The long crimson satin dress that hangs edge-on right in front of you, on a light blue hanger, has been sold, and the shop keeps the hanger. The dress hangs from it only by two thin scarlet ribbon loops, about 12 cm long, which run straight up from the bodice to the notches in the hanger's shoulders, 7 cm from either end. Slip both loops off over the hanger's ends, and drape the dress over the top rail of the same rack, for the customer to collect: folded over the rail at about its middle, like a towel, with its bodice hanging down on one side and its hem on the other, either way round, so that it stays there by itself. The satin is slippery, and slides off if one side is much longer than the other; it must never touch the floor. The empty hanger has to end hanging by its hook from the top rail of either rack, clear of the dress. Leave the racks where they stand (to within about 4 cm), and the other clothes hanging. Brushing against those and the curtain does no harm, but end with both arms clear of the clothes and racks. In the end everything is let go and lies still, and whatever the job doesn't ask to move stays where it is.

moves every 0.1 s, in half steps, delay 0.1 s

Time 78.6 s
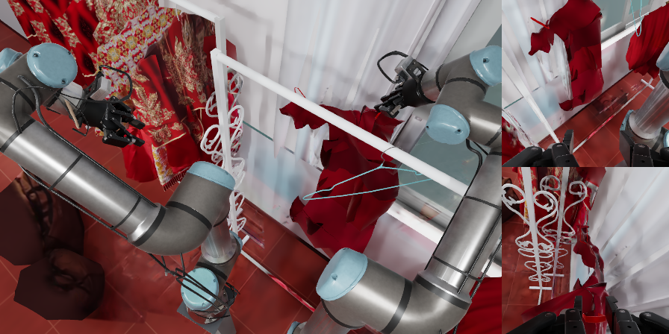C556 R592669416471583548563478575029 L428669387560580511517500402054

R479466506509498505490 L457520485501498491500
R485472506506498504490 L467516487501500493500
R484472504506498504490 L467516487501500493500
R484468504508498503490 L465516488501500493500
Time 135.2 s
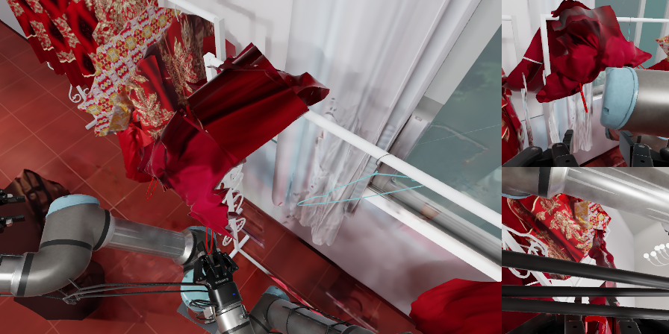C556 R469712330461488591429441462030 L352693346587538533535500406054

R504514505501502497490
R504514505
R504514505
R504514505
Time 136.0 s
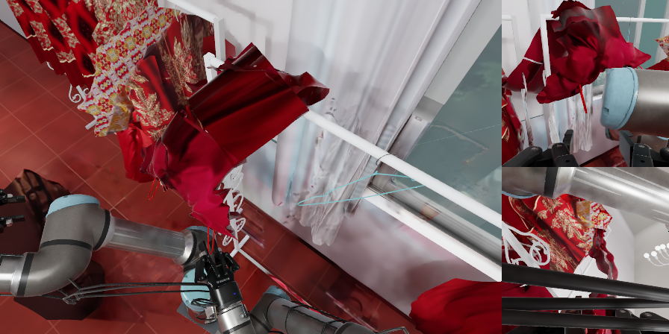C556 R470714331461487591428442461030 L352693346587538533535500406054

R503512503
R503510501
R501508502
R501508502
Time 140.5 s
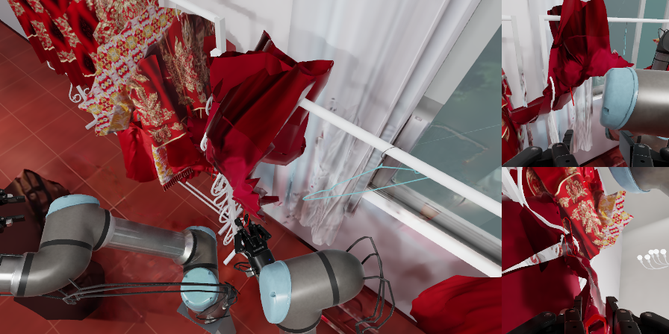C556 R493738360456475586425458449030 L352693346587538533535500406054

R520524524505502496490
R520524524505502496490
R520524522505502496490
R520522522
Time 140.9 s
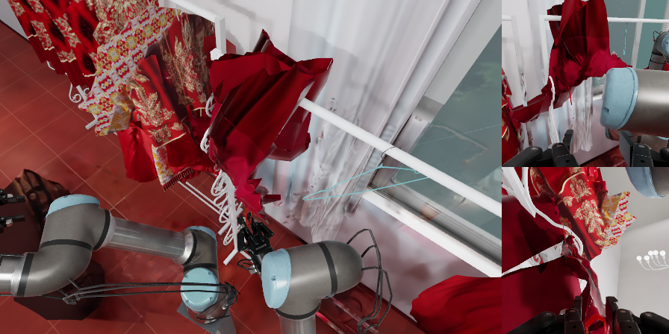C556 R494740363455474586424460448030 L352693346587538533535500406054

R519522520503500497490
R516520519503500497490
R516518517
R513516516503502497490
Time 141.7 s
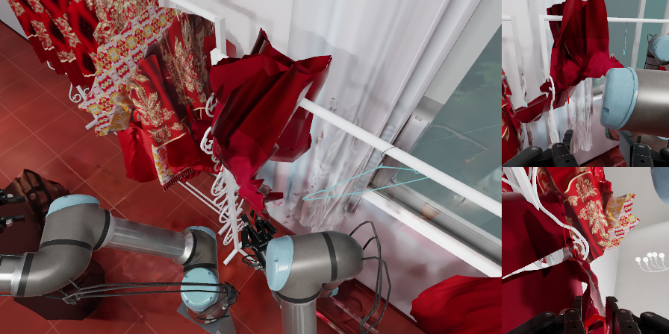C556 R497744366455472585423464447030 L352693346587538533535500406054

R511512511502500499490
R511510511
R511510511
R508510510502502499490
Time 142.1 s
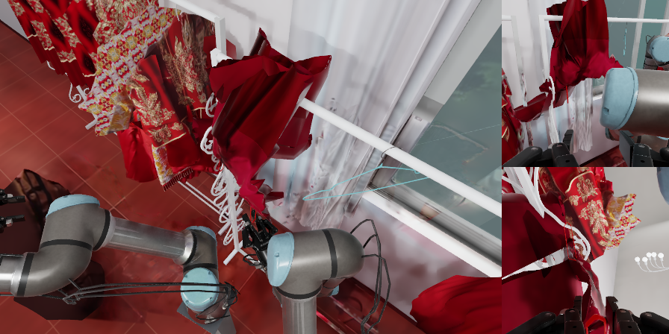C556 R498745367454472584423465447030 L352693346587538533535500406054

R508510510
R508510510
R508508510
R510508509499502498490
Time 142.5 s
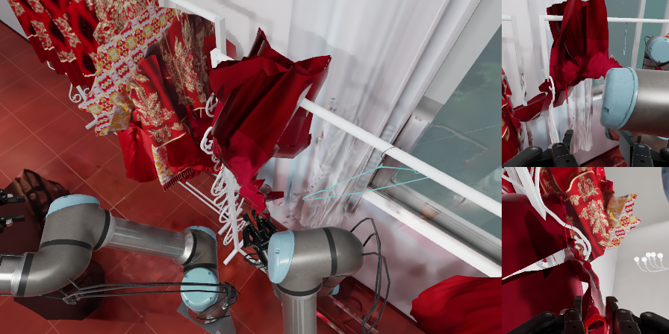C556 R498746368454471584423466446030 L352693346587538533535500406054

R510508509
R510508509
R508508510501500497490
R508508510
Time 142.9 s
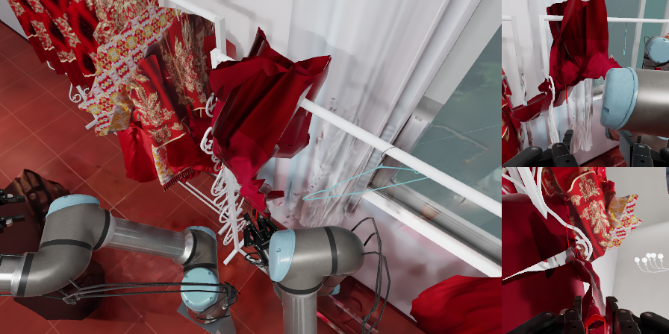C556 R499746369454471584422467446030 L352693346587538533535500406054

R507508508
R507506506
R506504504
R505504502
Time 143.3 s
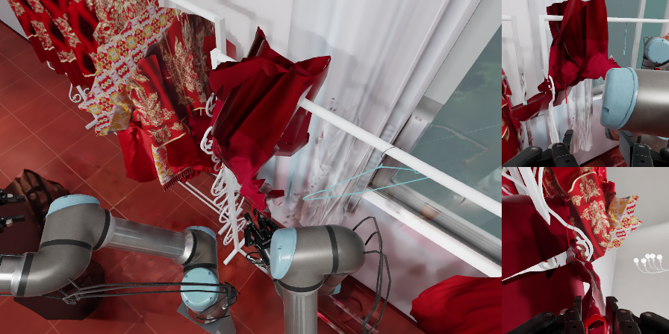C556 R499747369454471584422468446030 L352693346587538533535500406054

R503504503
R503504503
R503502503
hold
hold
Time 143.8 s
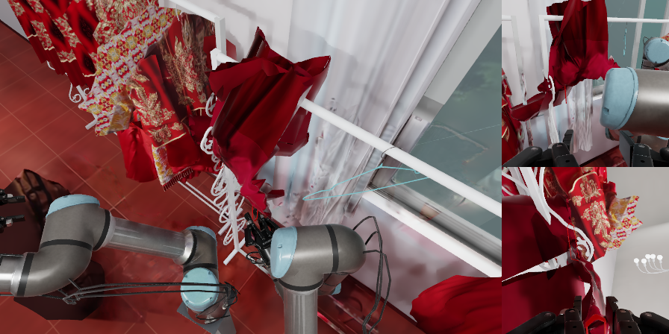C556 R500747370454471584422468446030 L352693346587538533535500406054

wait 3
R500502500
R500504500
R499506498
R499506498
R499506498
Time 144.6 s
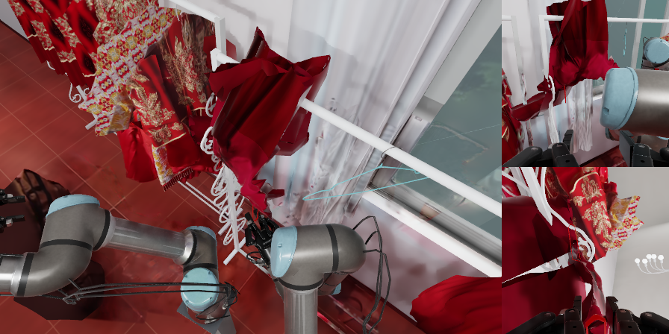C556 R500748370454471584422468446030 L352693346587538533535500406054

R499506498
R499508498
R499508498
R497508499
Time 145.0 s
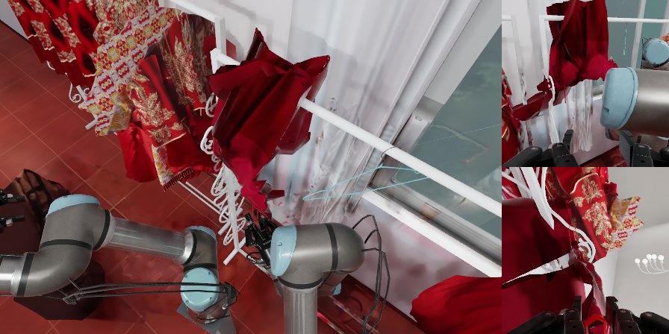C556 R500749370454471584422468446030 L352693346587538533535500406054

R497508499
R497506499500502500490
R497506499
R497506499
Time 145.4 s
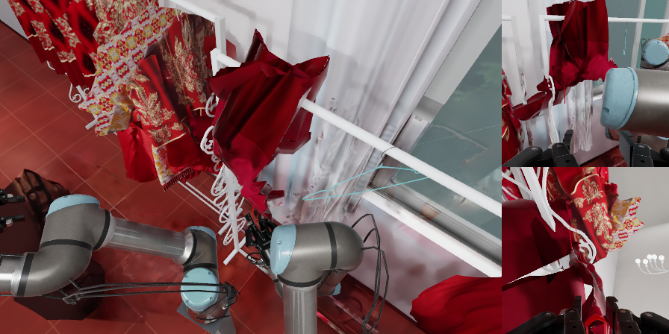C556 R500750370454471584422467447030 L352693346587538533535500406054

R497508497
R497508497
R497508497
R497508497
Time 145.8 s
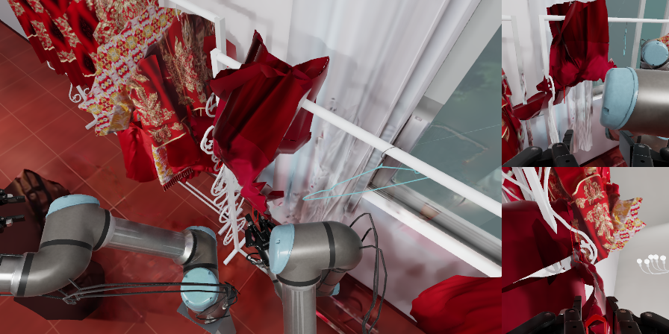C556 R500751370455471585421467447030 L352693346587538533535500406054

R497508497
R497508497
R497506497
R497506497
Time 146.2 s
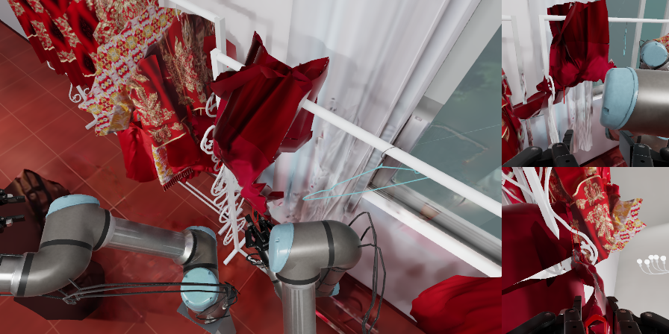C556 R500752370455471585421467447030 L352693346587538533535500406054

R497506497
R497508497
R497508497
R497508497
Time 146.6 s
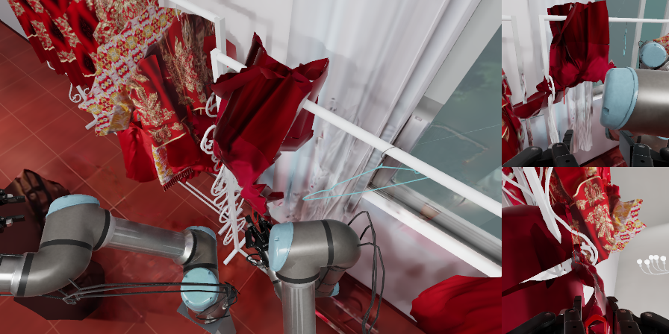C556 R500753370455471585421467447030 L352693346587538533535500406054

R497508499
R497506499
R497506499
R497506497
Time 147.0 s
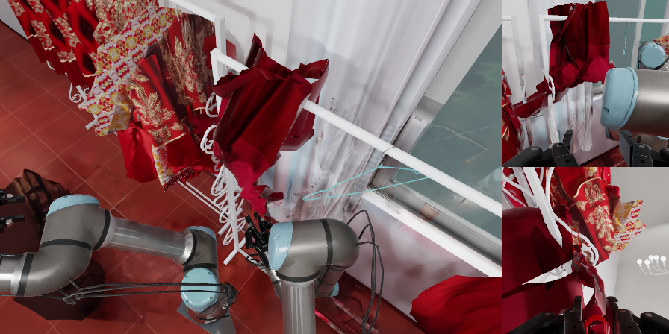C556 R500754370455471585421467447030 L352693346587538533535500406054

R497508497
R497508497
R497508497502500499490
R497508497
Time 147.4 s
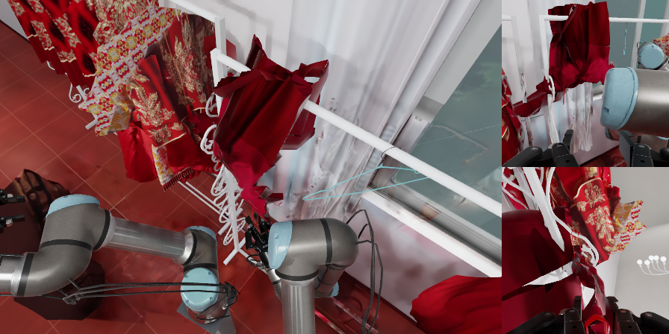C556 R500755370455471585421467447030 L352693346587538533535500406054

R497508497
R497508497
R497506497
R497506497
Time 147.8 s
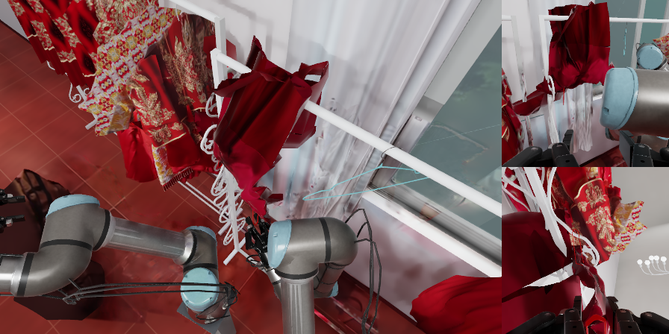C556 R500756370456471585421468448030 L352693346587538533535500406054

R497506497
R497506497
R497506497
R497506497
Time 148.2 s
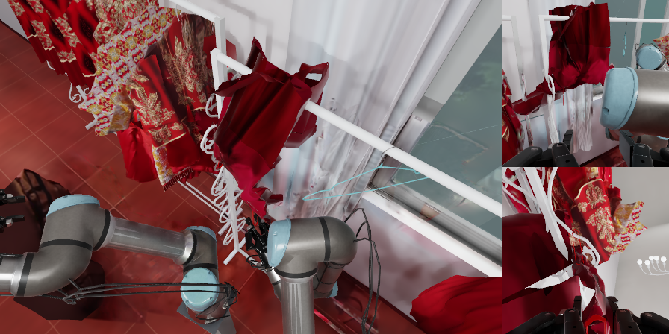C556 R500757369456471585421468448030 L352693346587538533535500406054

R496506495502500499490
R496506495
R496506495
R496506495501502497490
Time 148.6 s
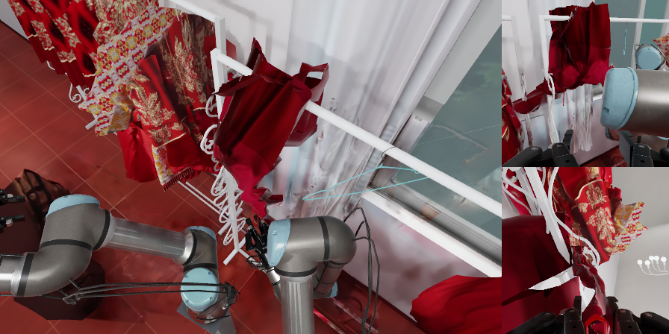C556 R501758369456471585421468448030 L352693346587538533535500406054

R494506496
R493506494
R493508494
R493508494
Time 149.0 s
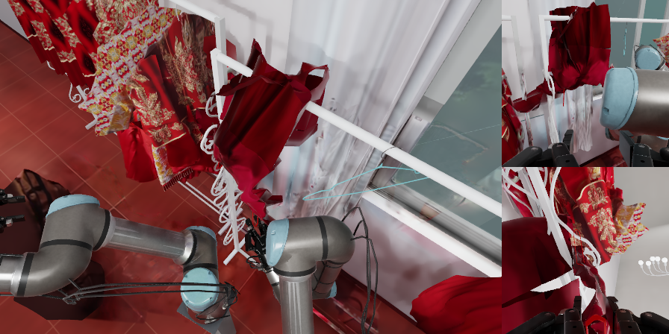C556 R500758369456471585420469448030 L352693346587538533535500406054

R495508493
R495508493501500497490
R495506493
R493506494
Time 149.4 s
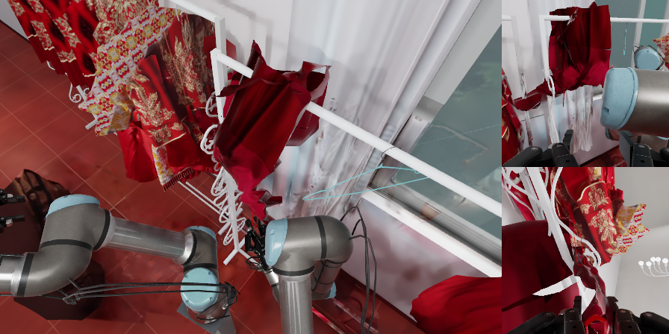C556 R500759369457471585420469449030 L352693346587538533535500406054

R493506494
R493506494
R493508494502498499490
R493508494
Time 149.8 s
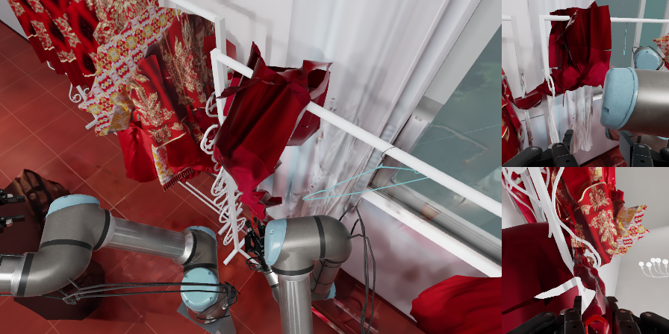C556 R500760368457471585419470449030 L352693346587538533535500406054

R493508494503500497490
R493508494
R493508494
R493506494
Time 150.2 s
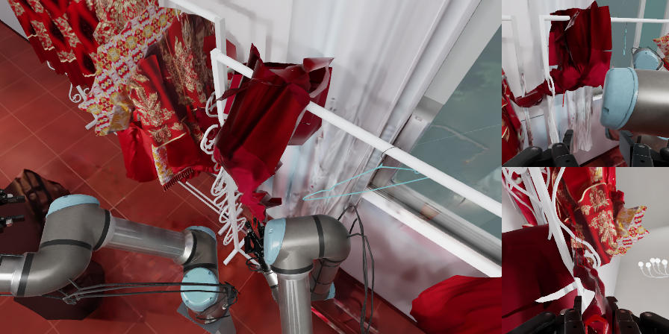C556 R500761368457470585419471449030 L352693346587538533535500406054

R493506494
R493506494
R495508493
R495508493
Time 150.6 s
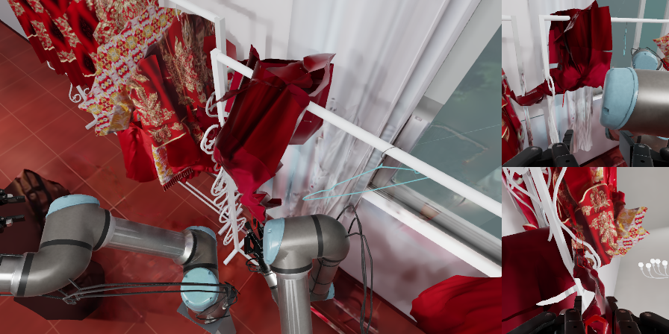C556 R500762368457470585419472449029 L352693346587538533535500406054

R495508493501500497490
R494508496
R494508496
R494508496
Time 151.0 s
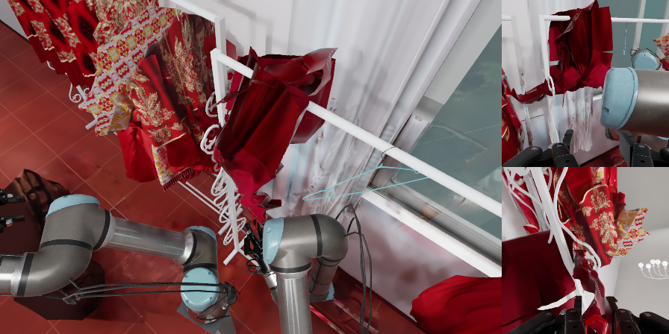C556 R500763367457470585418472449029 L352693346587538533535500406054

R493508494
R493508494501498497490
R493506494
R493506494503500497490
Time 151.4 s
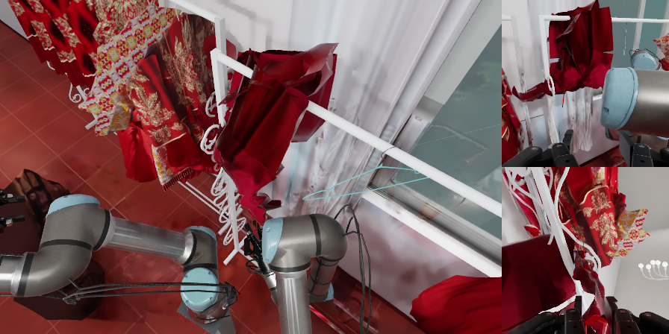C556 R500764367457470585418473449029 L352693346587538533535500406054

R493506494
R493508494
R493508494
R493508494
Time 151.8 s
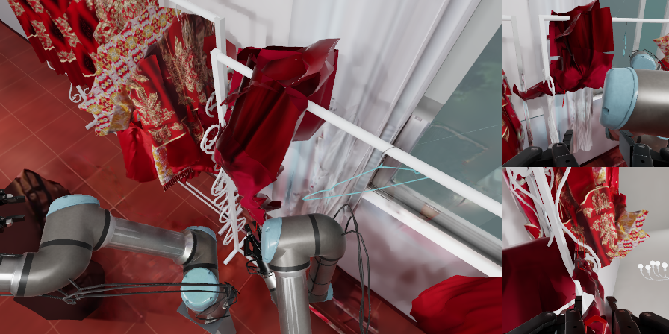C556 R500765367457470585418474450029 L352693346587538533535500406054

R494504496
R494502496
R494502496
R494500496
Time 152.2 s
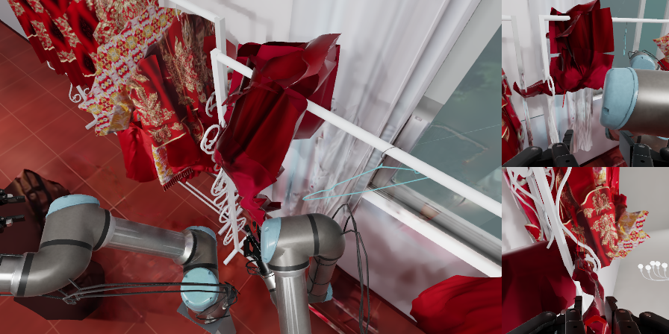C556 R499766367457470585417474450029 L352693346587538533535500406054

R494500496
R494500496
R495500498
R495500498
R500480506508500493490
R506460515516502485490
R512440523523504478490
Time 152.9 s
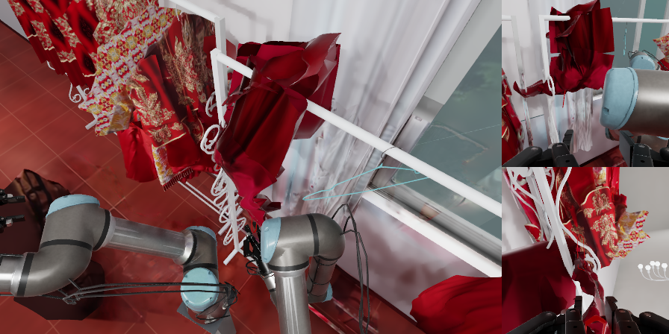C556 R499765367457470585417476450029 L352693346587538533535500406054

R516426530530506473490
R512440523523506478490
R506456515517504484490
R501472508511502489490
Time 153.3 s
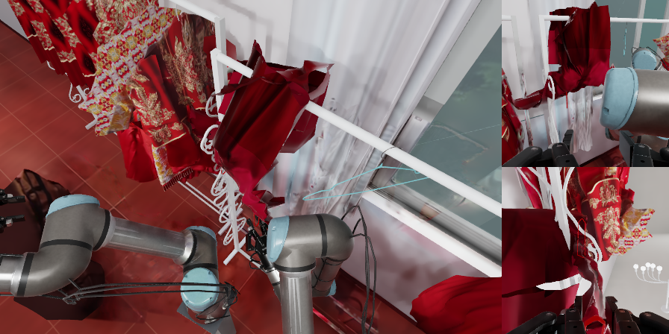C556 R502758370456466583414488450029 L352693346587538533535500406054

R499484503507500495490
R497490499
R497494497
R497496497
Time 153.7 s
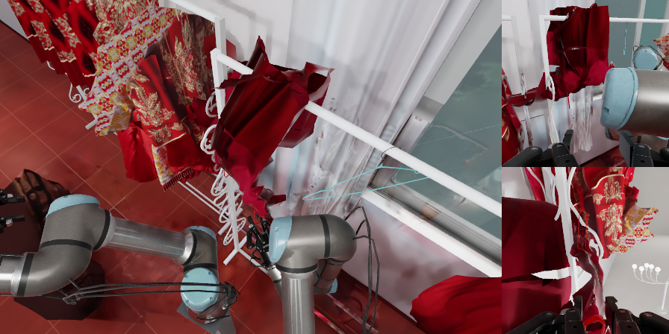C556 R502756371456464583413492451029 L352693346587538533535500406054

R497496497
R497498497
hold
hold
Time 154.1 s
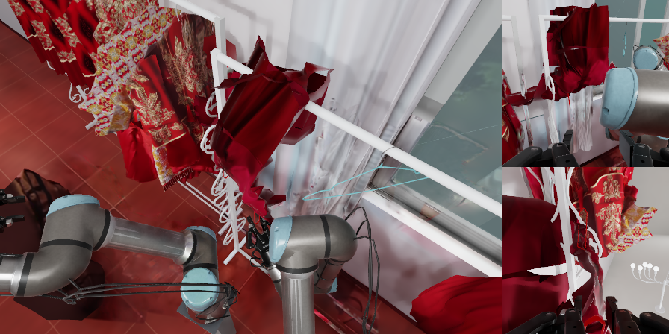C556 R502756371456464582414493450029 L352693346587538533535500406054

hold
hold
hold
hold
R501502502498500501540
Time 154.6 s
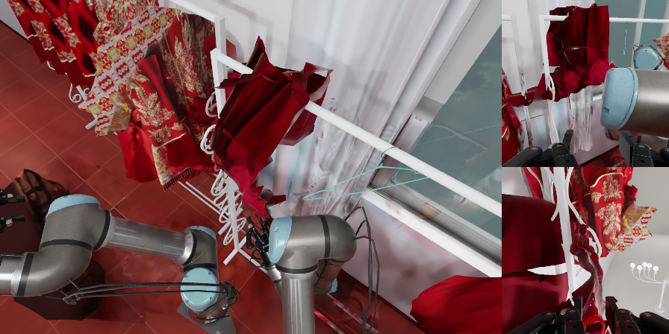C556 R501755370456464582414492450029 L352693346587538533535500406054

R501502502498500501540
R501502502498500501540
R501502502497500499540
R501500502500500500538
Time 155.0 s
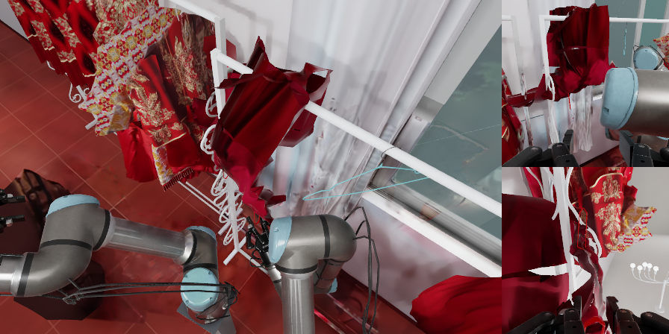C556 R501756371456464582414492450046 L352693346587538533535500406054

R502500499500500500522
R502498499502500499507
hold
hold
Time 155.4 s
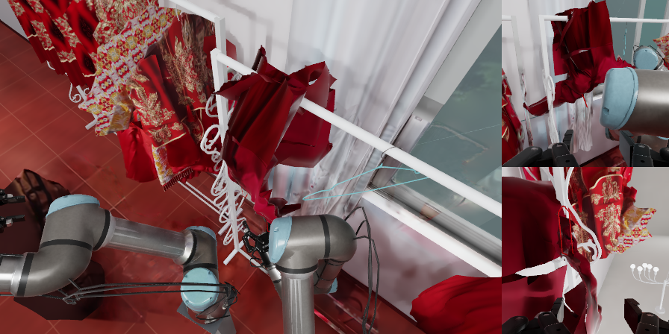C556 R501756371455464582414492450069 L352693346587538533535500406054

hold
hold
hold
hold
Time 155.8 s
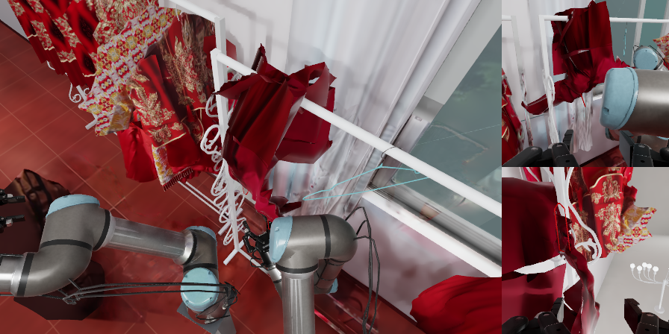C556 R502756370455464582414493450069 L352693346587538533535500406054

hold
R500504500498500501505
R499508498498500501505
R500518494498500501505
R500530489498500501505
R498538486
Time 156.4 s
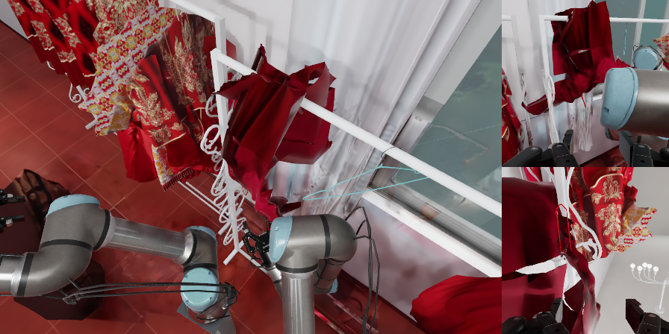C556 R502756370456464582414492450073 L352693346587538533535500406054

R499544481
R499546481
R499544481
R503542480
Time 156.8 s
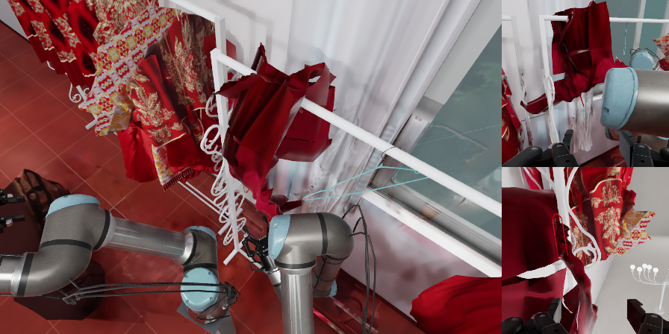C556 R502761368456464582414492450074 L352693346587538533535500406054

R506542478
R508540477
R513542478
R514542475
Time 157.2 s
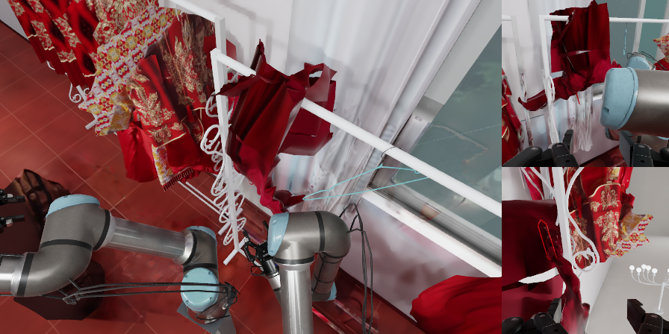C556 R502766366456464582414492450074 L352693346587538533535500406054

R514542475
R514542475
R511534480
R515532479
